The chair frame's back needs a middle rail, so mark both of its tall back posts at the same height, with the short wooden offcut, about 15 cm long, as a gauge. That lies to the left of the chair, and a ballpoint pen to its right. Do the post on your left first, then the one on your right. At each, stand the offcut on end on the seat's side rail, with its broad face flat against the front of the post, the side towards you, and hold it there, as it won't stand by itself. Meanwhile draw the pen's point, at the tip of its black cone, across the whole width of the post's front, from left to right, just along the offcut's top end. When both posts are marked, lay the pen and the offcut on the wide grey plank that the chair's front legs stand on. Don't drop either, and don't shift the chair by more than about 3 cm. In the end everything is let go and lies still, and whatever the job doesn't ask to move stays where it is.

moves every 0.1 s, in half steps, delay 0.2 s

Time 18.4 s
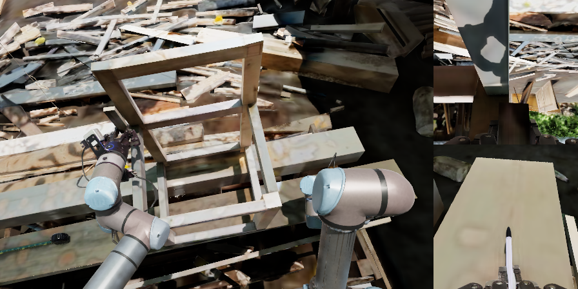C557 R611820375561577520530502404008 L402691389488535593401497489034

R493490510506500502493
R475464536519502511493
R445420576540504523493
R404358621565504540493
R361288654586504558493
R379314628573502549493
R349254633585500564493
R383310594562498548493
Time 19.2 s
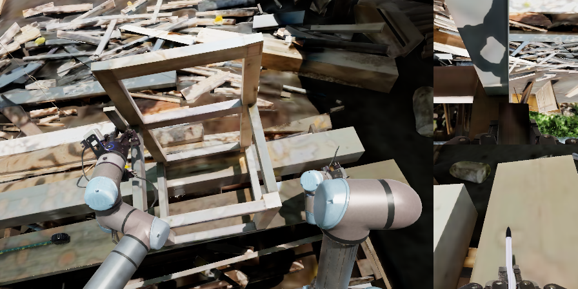C557 R601806387550578537526528407008 L402691389488535593401497489034

R347240593575494564493
R379294565556494549493
R339214553571488566493
R374274534554490552493
R336198512565482567493
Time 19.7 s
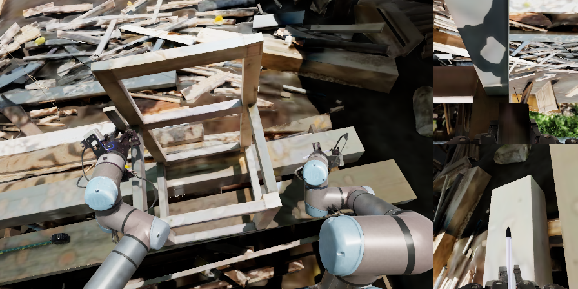C557 R581774403527570566512565425008 L402691389488535593401497489034

R374262500549484551493
R340194467559474566493
R378264466545478551493
R353210427551470560493
R389278435538476546493
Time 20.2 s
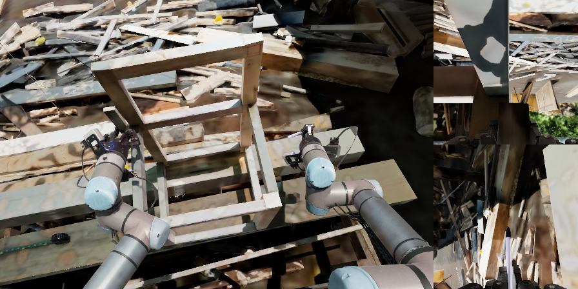C557 R559734406502552586494586449008 L402691389488535593401497489034

R373240399542468551493
R406306418531476539493
R397286392534470543493
R404298382531470539493
R419326392526474533493
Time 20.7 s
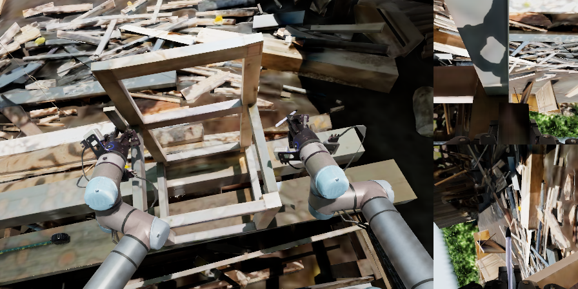C557 R541698395479529593476591466008 L402691389488535593401497489034

R442374418518480523493
R464420446511488515493
R482458470507494507493
R491478484504496505493
R496488492
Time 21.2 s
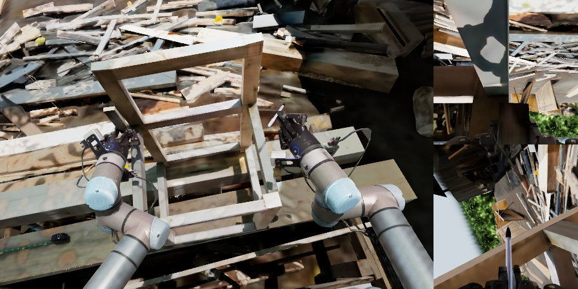C557 R530676382464514592466590473008 L402691389488535593401497489034

R498492496
R501494498
R501496498
hold
hold
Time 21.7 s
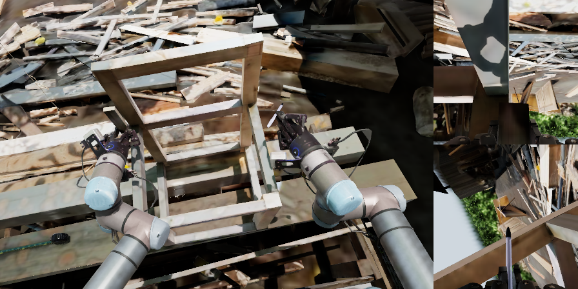C557 R529674380463512592465590474008 L402691389488535593401497489034

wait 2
R491494503501498498493
R462482513500490497493
R416464527498478496493
R359444538496462495493
R300428546497446493493
R246418543497434493493
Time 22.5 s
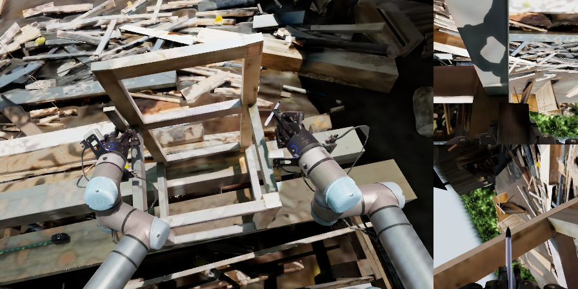C557 R525672381459512591466590473008 L402691389488535593401497489034

R290434532499444494493
R258434519499438494493
R229438504499432494493
R278452497498444496493
R246454479498436496493
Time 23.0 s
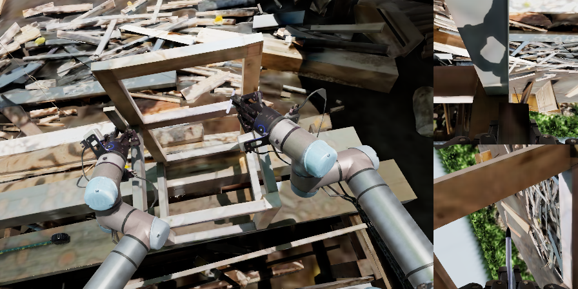C557 R493661387435515575479591464008 L402691389488535593401497489034

R230462458498432496493
R282472460500446497493
R265476441500442497493
R268484426500442497493
R272490414500442497493
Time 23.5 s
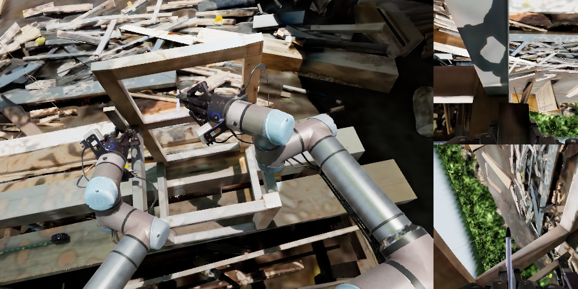C557 R456653384415517550493591458008 L402691389488535593401497489034

R295494413501446498493
R340498425501458498493
R395502448501472498493
R437504468500484500493
R467504484500492500493
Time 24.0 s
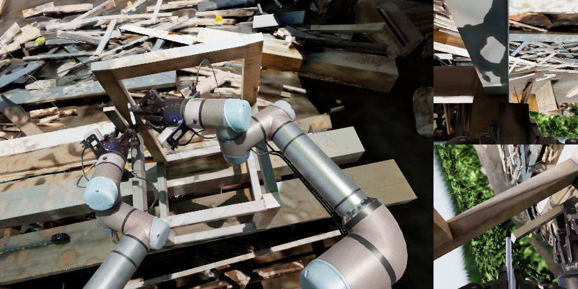C557 R425651373405517525506591458008 L402691389488535593401497489034

R483504493
R491504496
R494502498
R496502499
hold
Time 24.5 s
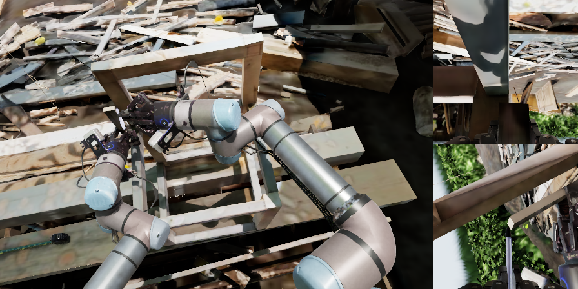C557 R420651370404517520508591459008 L402691389488535593401497489034

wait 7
R495504507 L507504507
R490508510 L510508514
R489508512 L511508515
R487508515 L513510519500498503490
R487508515 L514512522
R486508517 L514512522
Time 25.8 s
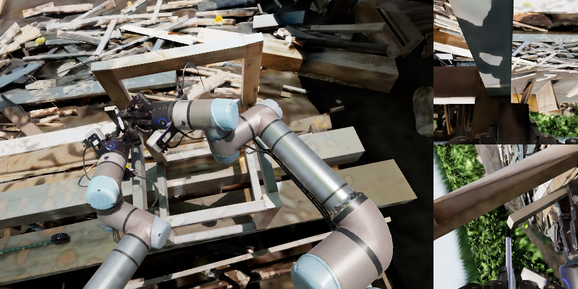C557 R418653371404518520508591459008 L403691390489535593401497489034

R487508515 L514512522
R487508515 L513512519
R488508514 L513510519
R488508514 L512510518
R490506510 L510508514
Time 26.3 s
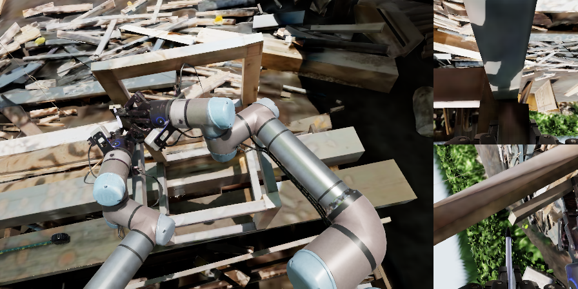C557 R416654373404518520508591459008 L405693393488535593401496488034

R492506509 L508506513500500503490
R492504509 L506506512
R493504510 L505506511
R493504510 L505506511
R494504508 L504506508
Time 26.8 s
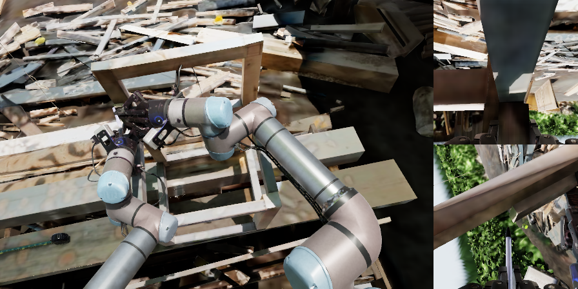C557 R415655375404518520508591459008 L406694395487534593401496488034

R494504508 L504504508
R495504507 L504504508
R495502507 L503504507
R494502505 L503504507
R494502505 L501504506
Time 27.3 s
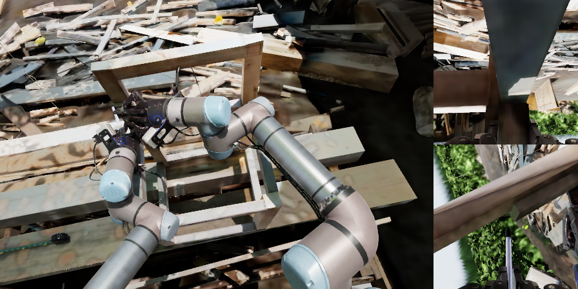C557 R414656376404518520508591459008 L407695396487534593401495488034

R494502505 L501502506
R497502505 L500502507
R497504505 L498502506
R497504505 L498504506
R495504507 L498504506
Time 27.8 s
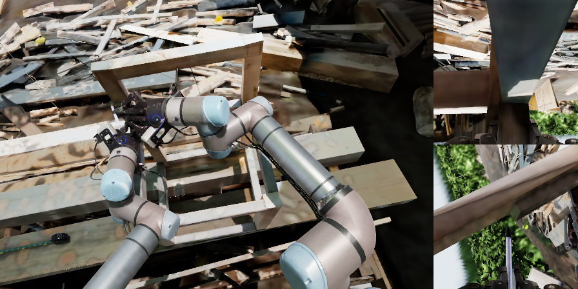C557 R413656377404517520508591459008 L407695397487534593401495488034

R495502507 L498504506
R497502505 L499504504
R498500503 L499504504
L499504504
L499504504
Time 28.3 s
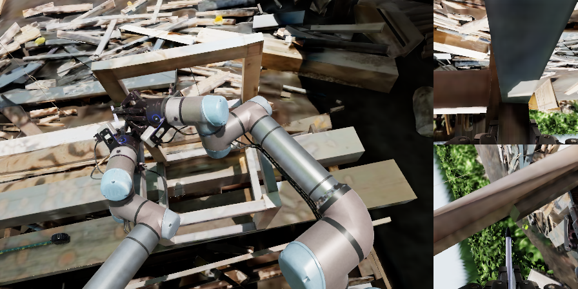C557 R412657378404517520508591459008 L407695397487534593401495488034

L500504503
L500504503
L499504502
L499504502
L499504502
L499504502
L499504502
L499504502
L499504502
L499504502
R498504506 L499504502
R498506510 L499504502
R496508517 L499504502
R496508519 L499504502
R499506519 L499504502
R503506517 L499504502
R510506514 L499504502
R516504511 L499504502
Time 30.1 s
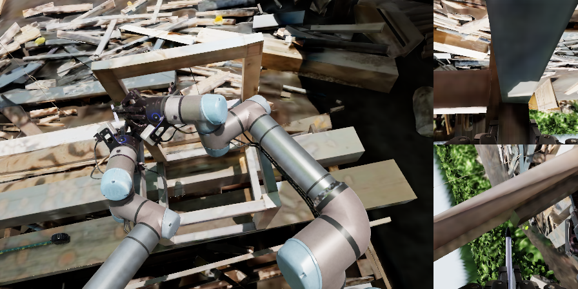C557 R412658380404517520508591459008 L407695397487534593401495488034

R520504509 L499504502
R523502506 L499504502
R525498503 L499504502
R527496504 L499504502
R527496504 L499504502
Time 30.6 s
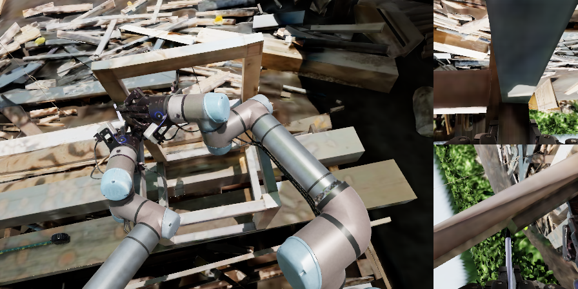C557 R413659382404518520508591458008 L407695397487534593401495488034

R527498504 L499504502
R527498504 L499504502
R527498504 L499504502
R527498504 L499504502
R527498504 L499504502
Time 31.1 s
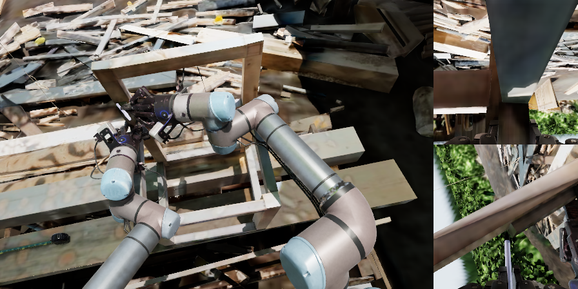C557 R417659382404518520508591459008 L407695397487534593401495488034

R527498504 L499504502
R527498504 L499504502
R528500502 L499504502
R528500502 L499504502
R528500502 L499504502
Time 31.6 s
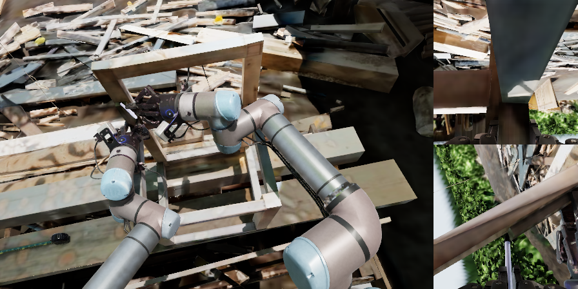C557 R421659383404518520508591458008 L407695397487534593401495488034

R527498504 L499504502
R527498504 L499504502
R527498504 L499504502
R527498504 L499504502
R527498504 L499504502
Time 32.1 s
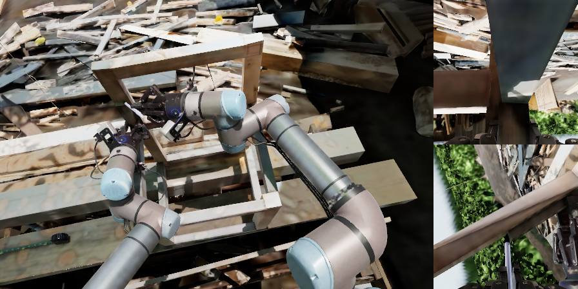C557 R424659384404518520508591458008 L407695397487534593401495488034

R525498503 L499504502
R526498501 L499504502
R526498501 L499504502
R528498502 L499504502
R526494498 L499504502
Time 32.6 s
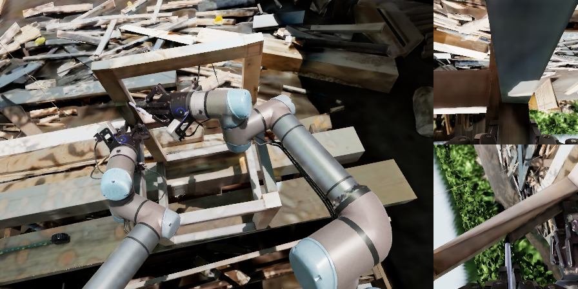C557 R428660384404518520508591458008 L407695397487534593401495488034

R524488497 L499504502
R521482490 L499504502
R519476487 L499504502
R518472481 L499504502
R518468478 L499504502
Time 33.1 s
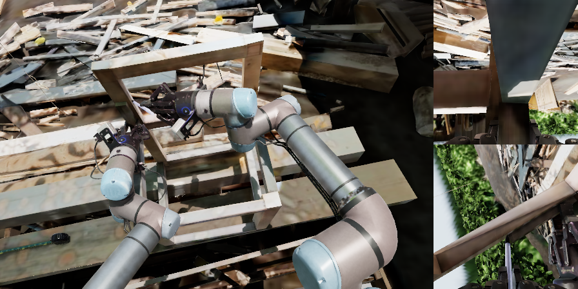C557 R431659384404517520508591459008 L407695397487534593401495488034

R517466475 L499504502
R517464473 L499504502
R513470478 L499504502
R509478484 L499504502
R507486490 L499504502
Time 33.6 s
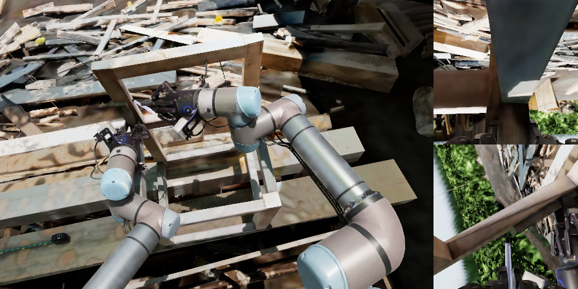C557 R434654381404517520508591459008 L407695397487534593401495488034

R503492495 L499504502
R502496497 L499504502
R502496497 L499504502
R502498497 L499504502
R502498497 L499504502
R503498500 L499504502
L499504502
R503496500 L499504502
R501496498 L499504502
R501496498 L499504502
R501496498 L499504502
R501496498 L499504502
R511496498503500500493 L505498493
R521498498503502495493 L513492485
R528498498503502495493 L519486477
R533502498503502492493 L521482470
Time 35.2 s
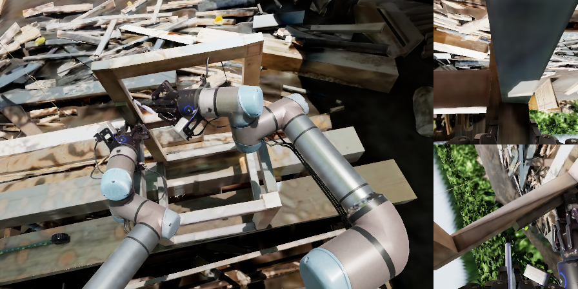C557 R435652380404518520508591459008 L407695397487534593401495488034

R536502498503504492493 L522482472
R536504498503504492493 L524484473
R536504498503504492493 L528486478
R537504499503504492493 L531490483
R537504499503504492493 L537492489
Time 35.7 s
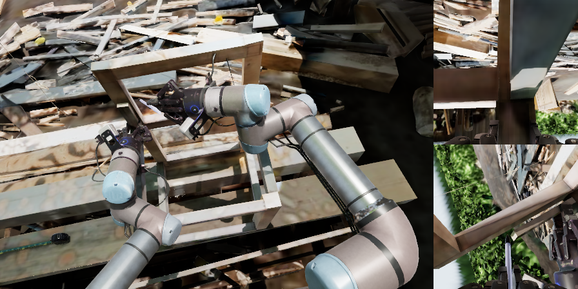C557 R440652379405520522510591460008 L410693394487534593401495488034

R537504499503504492493 L541496494
R538504497503504492493 L544498499
R538504497503504492493 L547498503
R538504497503504492493 L548498504503498500490
R540502499503504492493 L549502507
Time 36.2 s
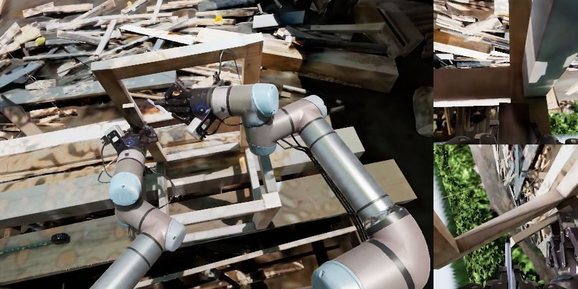C557 R445652379406524524513591462008 L416692392487534593401495488034

R540502499503504492493 L549502507
R537502499503504492493 L546500508
R537504499503504492493 L548500509
R537504499503504492493 L549502507
R537504499503504492493 L549502507
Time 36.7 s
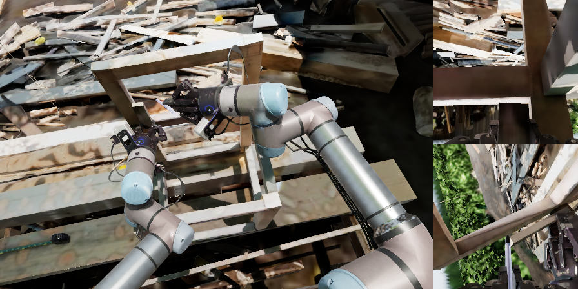C557 R451652379407527526516592463008 L423691393487533593401495487034

R537504499503504492493 L549502507
R538504497503504492493 L550502508
R537504499503504492493 L548502509
R537504499503504492493 L548502509
R537504499503504492493 L548502509
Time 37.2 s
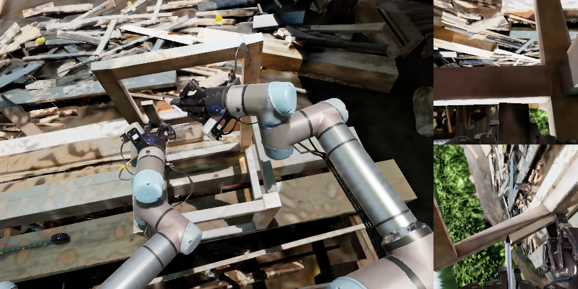C557 R456652378409530529519592464008 L430692394487533593401496487034

R537504499503504492493 L549502507
R539504500503504492493 L549502507
R539502500503504492493 L549502507
R537502499502504494493 L546502508
R536502501502502494493 L548502509
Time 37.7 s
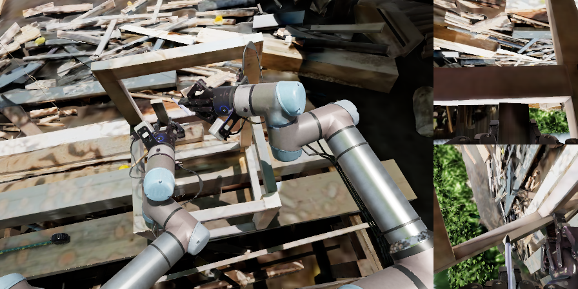C557 R462652378411533531522591466008 L437692395487533593401496487034

R538504502502502494493 L549502507
R538504502502502494493 L549502507500498500490
R538504502502502494493 L550502508
R538504502502502494493 L550502508
R535504502 L548502509
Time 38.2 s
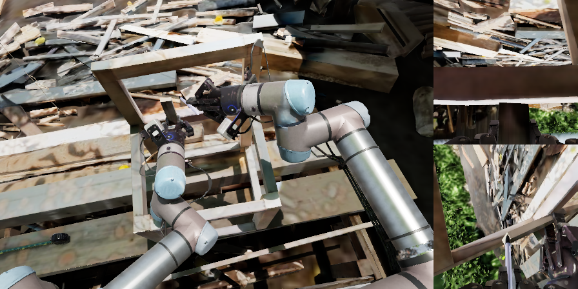C557 R468652378412535533524591466008 L445692396486533593401496487034

R537504504 L548504509
R537502504501502496493 L549504507
R537502504 L549504507
R538502505 L549502507
R538502505501502496493 L549502507
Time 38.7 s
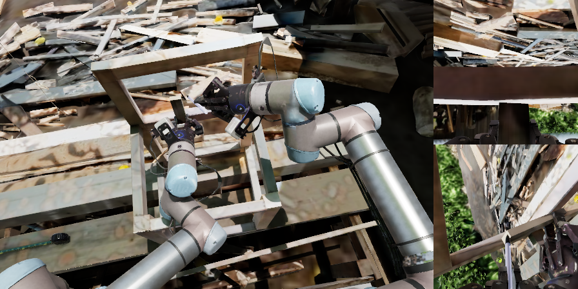C557 R473652379414537534526591467008 L452692397486533593401496487034

R535504505 L546502508
R535504505 L548502509
R535504505 L548502509500498500490
R537504506501502498493 L549502507
R537502506 L549502507
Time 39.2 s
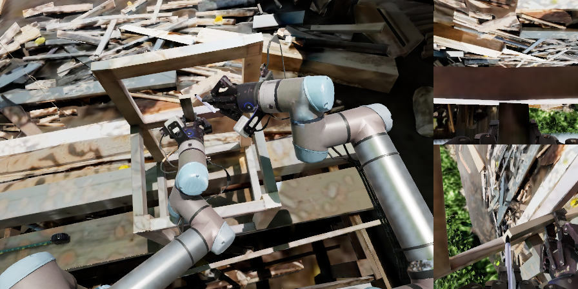C557 R479652379415539535528590467008 L459692398486533593401496487034

R538502509 L550502508
R536502508 L549502507
R536502508 L549504507
R536504508 L549504507
R536504508 L549504507
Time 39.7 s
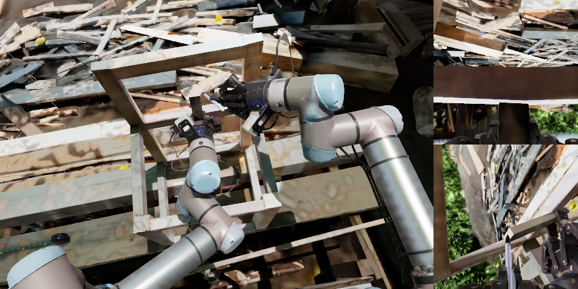C557 R484652380415539536528590468008 L466692399485533593401496486034

R536504511 L549502507
R536502511 L550502508502498501490
R535502510 L548502509
R535502510 L548502509
R535502510 L548502509
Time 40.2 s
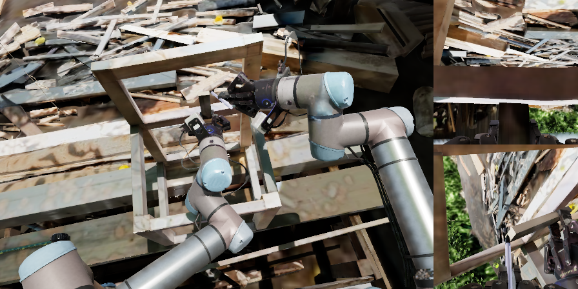C557 R490653382415539536528590468008 L473692400485533593401496486034

R536502511 L549502507
R536504511 L549504507
R536504511 L549504507
R535504510 L549504507
R535502510 L549504507
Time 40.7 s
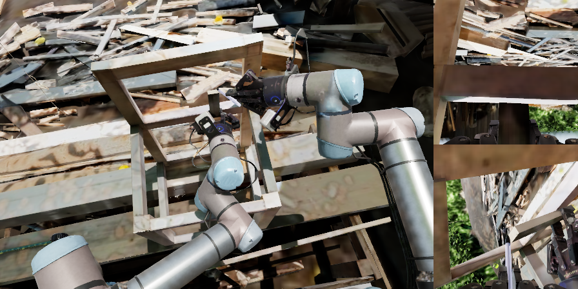C557 R495652383415539536528590468008 L480692401484532593401496485034

R535502510 L550502508
R535502510 L549502510
R535502510 L549502510
R529502508 L540502509
R529502508 L540502509
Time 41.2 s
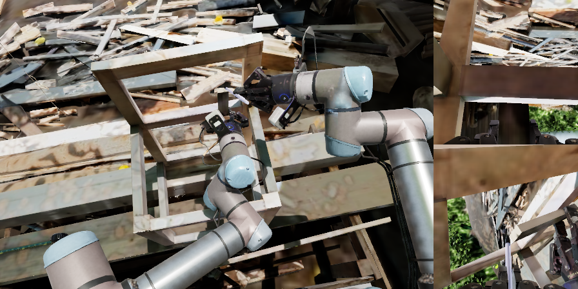C557 R500653384415539536528590467008 L488693402484532593401496485034

R530502509 L542502510
R532502510 L544502511
R533500508 L544502511
R524500507 L533502508
R524500507 L531504507
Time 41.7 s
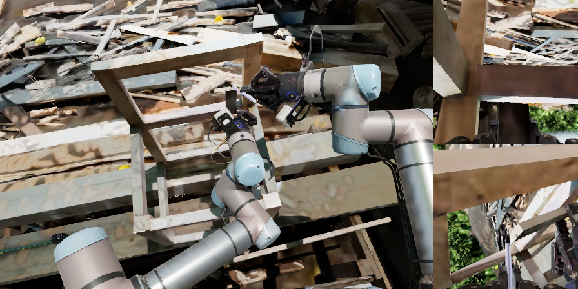C557 R505653386415539536528590467008 L494693403484532593401496485034

R524500507 L530504509
R523500506 L527502507
R523500506 L526502508
R521500505 L526502508
R521500505 L526502508
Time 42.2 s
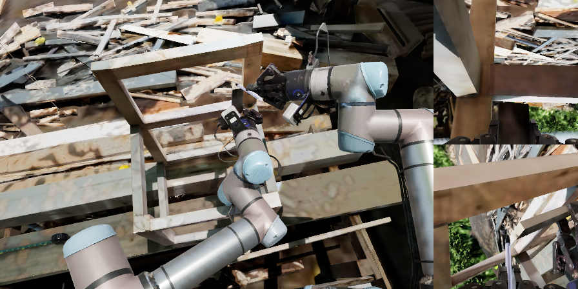C557 R509653387415539536528590467008 L499693405484532593401496485034

R518500505 L521502508
R517500504 L520502507
R514500505 L519502508
R514500505 L517502507
R512500504 L517502507
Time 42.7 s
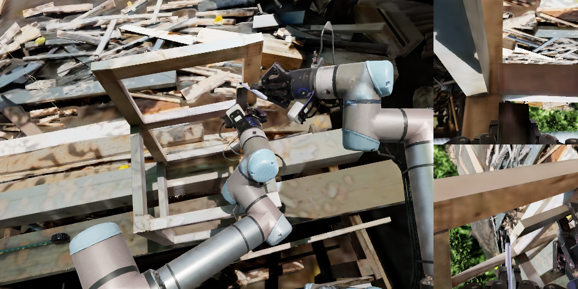C557 R511653387415539536528590467008 L502693406484532593401496485034

R512500504 L515502506
R510500502 L514502505
R508500503 L512502504
R508500503 L512502504
R506500502 L509502504
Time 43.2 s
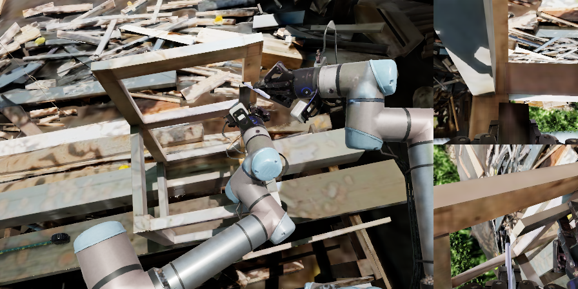C557 R513653388415539536528590467008 L504693406484532593401496485034

R506502502 L509504504
R506502502 L509504504
R506502502 L509504504
R506500502 L509502504
R506500502 L509502504
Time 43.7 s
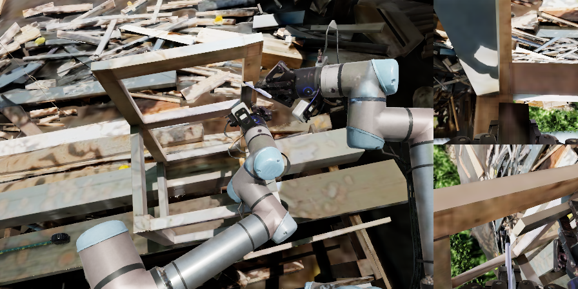C557 R514653388415539536528590467008 L506693407484532593401496485034

R508500503 L509502504
R508500503 L509502504
R508500503 L508502503
R506500502 L508502503
R506500502 L508502503
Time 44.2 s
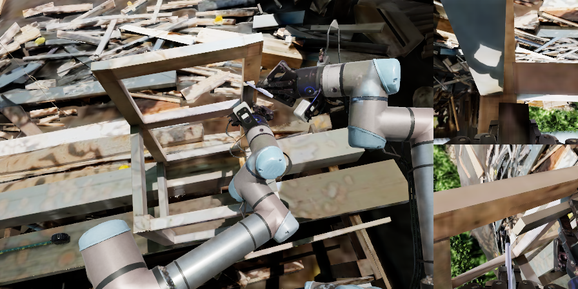C557 R515653389415539536528590467008 L507693407484532593401496485034

L506502502
L504502501
L503502502
L502502501
hold
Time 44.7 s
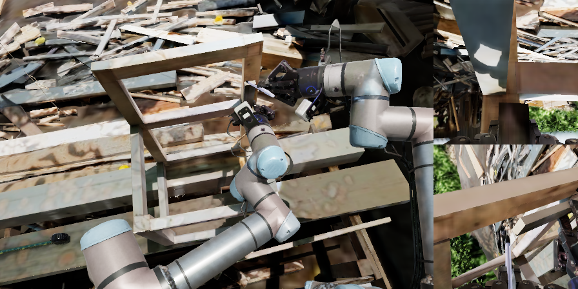C557 R516653389415539536528590467008 L508693408484532593401496485034

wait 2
R498504503 L504506505501498498490
R497508505 L505510511
R495510507 L507512515
R494512508500500497493 L507510515
R496514509 L507510515
R496514509 L507508515500500497490
R496512509 L507508515
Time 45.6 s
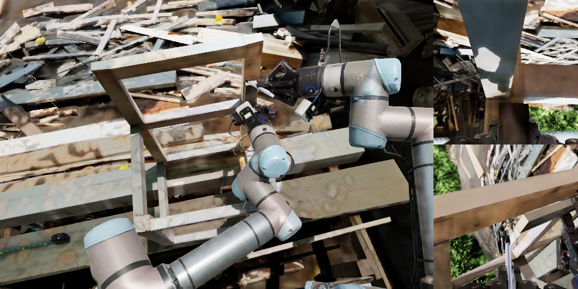C557 R516653389415539536528590468008 L509694409484532593401496484034

R496510509 L505508513
R496510509 L505508513
R497508508 L503506509
R497510508 L503506509
R498510506 L503506509
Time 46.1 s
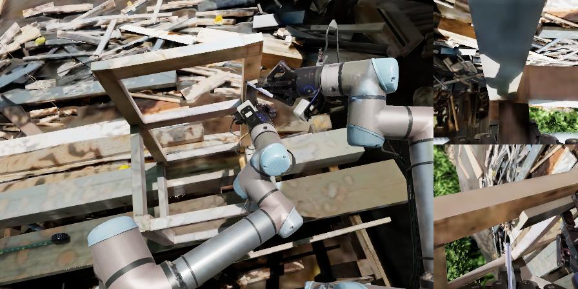C557 R515655390415540536529590468008 L510695411484532593401497484034

R497512508 L503506509
R497512508 L501506508
R495510507 L501506508
R495510507 L501506508500500497490
R497510505 L501504508
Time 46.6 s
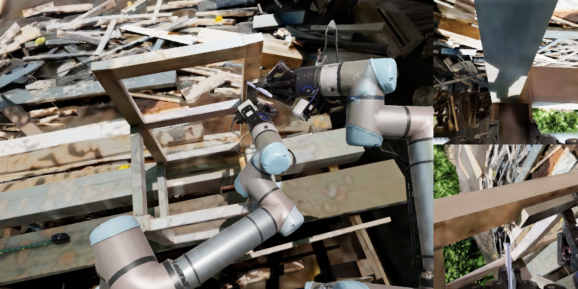C557 R515655391416540536529590468008 L510696412484532593401497484034

R498510506 L500504507
R498510506 L500504507
R498510506 L498504506
R497510508 L498504506
R497510508 L497504508
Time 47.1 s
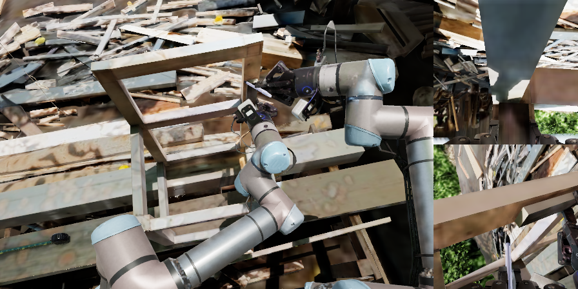C557 R515656392416540536529590468008 L511697413485533593401498484034

R495510507 L497504508
R495510507 L497504508
R497510505 L498502506
R498508503 L499502504
R499508502
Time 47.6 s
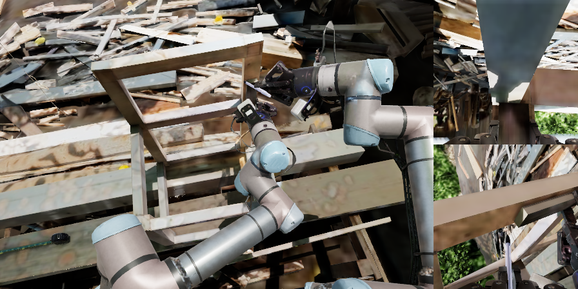C557 R514657393416540536529590468008 L510697414485533593401498484034

R499506502
R499506502
R499504502
R499504502
R499504502
R499504502
R499504502
R499504502
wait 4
